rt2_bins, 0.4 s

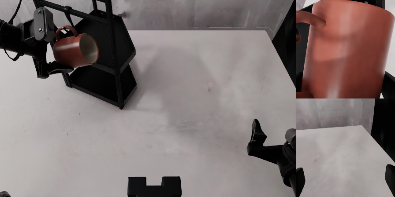R 177 -316 178, 97 -13 -21, -13 -99 2, 100. L 385 205 213, 41 -61 -68, -91 -19 -37, 85. Camera -102 -19 638, 62 0 -79, 1 -100 0

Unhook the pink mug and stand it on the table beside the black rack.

0 128 128 128 128 128 128 0 128 128 128 128 128 128 115
